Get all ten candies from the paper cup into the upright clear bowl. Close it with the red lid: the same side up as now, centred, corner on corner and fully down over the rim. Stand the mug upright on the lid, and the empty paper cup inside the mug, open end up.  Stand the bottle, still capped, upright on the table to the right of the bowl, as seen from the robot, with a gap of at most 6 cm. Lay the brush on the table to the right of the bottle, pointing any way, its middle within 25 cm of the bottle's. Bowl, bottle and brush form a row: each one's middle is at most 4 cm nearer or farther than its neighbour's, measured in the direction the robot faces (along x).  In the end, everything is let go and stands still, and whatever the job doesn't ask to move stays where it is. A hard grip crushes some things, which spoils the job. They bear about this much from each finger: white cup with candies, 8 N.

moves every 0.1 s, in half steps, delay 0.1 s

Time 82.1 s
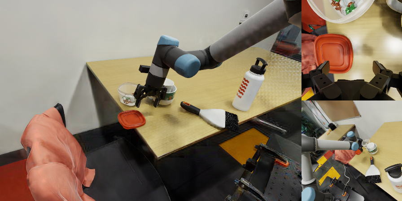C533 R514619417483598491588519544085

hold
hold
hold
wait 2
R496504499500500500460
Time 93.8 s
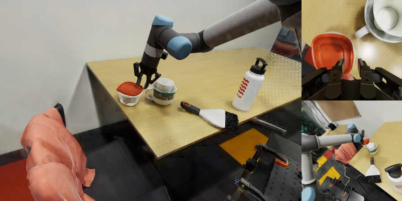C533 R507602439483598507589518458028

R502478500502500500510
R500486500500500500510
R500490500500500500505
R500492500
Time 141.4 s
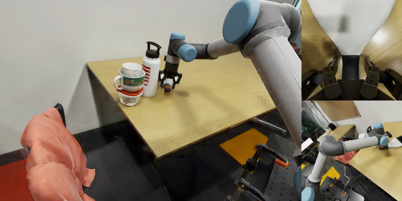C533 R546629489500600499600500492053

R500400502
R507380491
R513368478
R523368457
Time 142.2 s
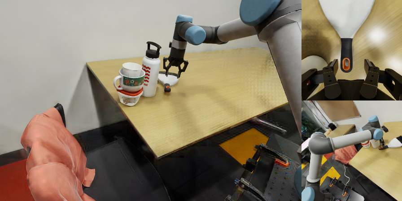C533 R550604480500600499600500492053

R547386409502500500532
R548386407500500500524
R548386407500500500508
R548386407
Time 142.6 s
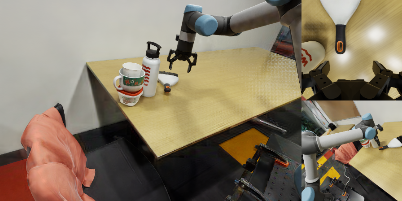C533 R555591469500600499600500492085

R548388407
R548388405
R548388405
R548388405
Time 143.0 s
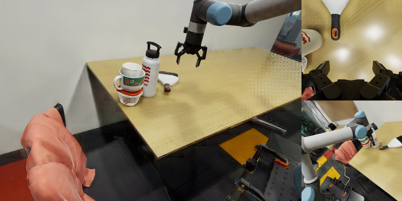C533 R561579458500600499600500492085

R548388405
R548388405
R548390405
R548390405
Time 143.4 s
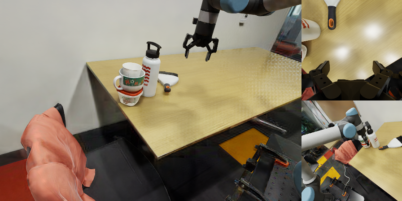C533 R566566447500600499600500492085

R548392405
R542408418
R535422431
R524446452
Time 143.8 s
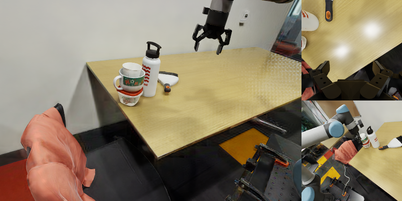C533 R571554437500600499600500492085

R516464470
R510478483
R505486491
R503492496
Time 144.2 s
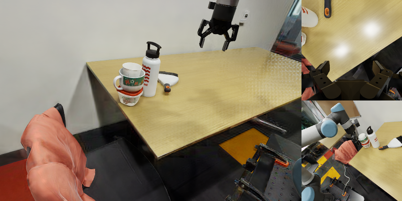C533 R573550433500600499600500492085

hold
hold
R501502504
R499504504
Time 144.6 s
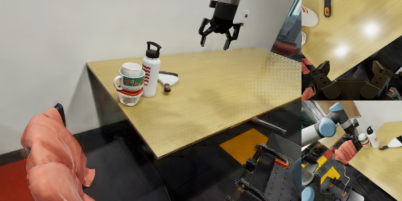C533 R573550433500600499600500492085

R499504504
R499504504
R499502504
hold
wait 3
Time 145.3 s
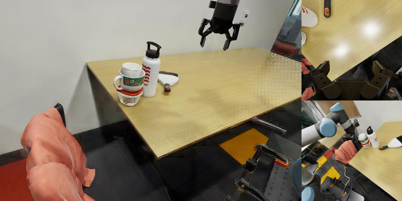C533 R573550433500600499600500492085

hold
hold
hold
hold
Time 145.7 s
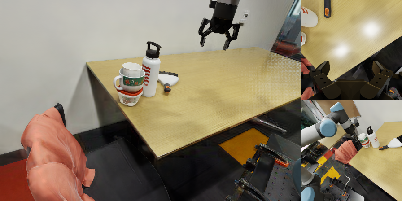C533 R573550433500600499600500492085

hold
hold
hold
hold
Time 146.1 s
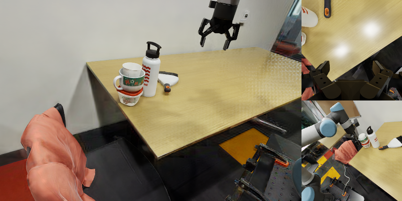C533 R573550433500600499600500492085

done
